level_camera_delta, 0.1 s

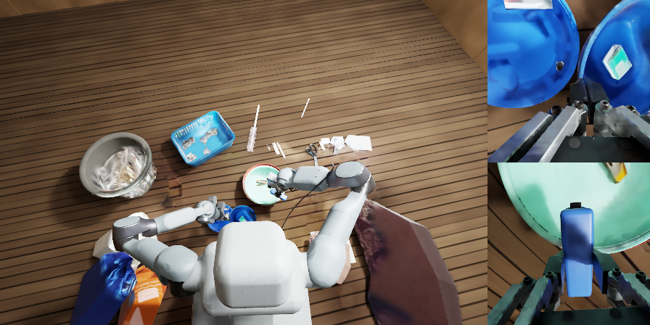R 196 1348 376, 0 100 0, 48 0 88, 30. L -105 1393 232, 35 94 0, 94 -35 1, 2. Camera 1517, -1 92 40, 100 1 0

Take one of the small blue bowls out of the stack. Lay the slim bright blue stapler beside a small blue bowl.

R525502484500518500470 L537501490499500500498
